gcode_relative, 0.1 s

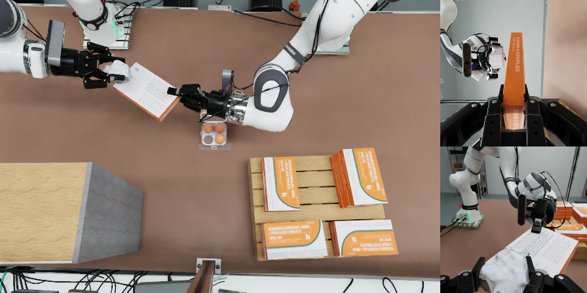R 429 -257 384, -10 94 -33, 99 11 0, 55. L 479 -113 338, -22 -97 0, 0 -1 -100, 25. Camera 876 35 1040, -32 0 -95, -2 100 0

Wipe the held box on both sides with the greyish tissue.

T1 G91 G1 X13.2 Y-18.1 Z5.5 A-0.1 B0.0 C-3.0 S17.2
T2 G91 G1 X0.0 Y0.0 Z0.0 A0.0 B0.0 C0.0 S0.4
